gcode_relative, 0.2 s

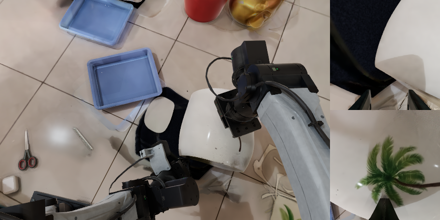R 328 -143 245, 3 1 -100, -85 -53 -3, 0. L 203 -57 123, 56 -31 -77, 46 -66 60, 36. Camera 158 -16 773, 29 7 -95, 22 -98 0

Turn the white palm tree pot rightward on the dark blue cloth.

T1 G91 G1 X0.7 Y0.3 Z-0.1 A0.2 B0.1 C0.0 S0.0
T2 G91 G1 X13.2 Y9.1 Z-1.4 A-3.2 B2.2 C-1.1 S35.5
